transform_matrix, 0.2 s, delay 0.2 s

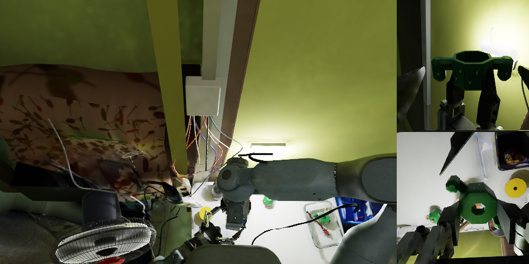R 310 -66 235, 0 -9 -100, 10 99 -9, 39. L 308 -66 230, 63 -78 0, 77 63 -12, 98. Camera 15 54 1300, 49 1 -87, 2 -100 0
right matrix: -0.995 0.097 0.004 0.310 0.096 0.991 -0.089 -0.066 -0.013 -0.089 -0.996 0.235; gripper: 0.039
left matrix: -0.096 0.769 0.632 0.308 -0.072 0.628 -0.775 -0.066 -0.993 -0.120 -0.005 0.230; gripper: 0.098

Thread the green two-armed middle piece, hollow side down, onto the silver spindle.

right matrix: -0.997 0.071 0.016 0.319 0.070 0.994 -0.080 -0.070 -0.021 -0.079 -0.997 0.231; gripper: 0.000
left matrix: -0.096 0.767 0.635 0.278 -0.075 0.631 -0.772 -0.027 -0.993 -0.122 -0.003 0.231
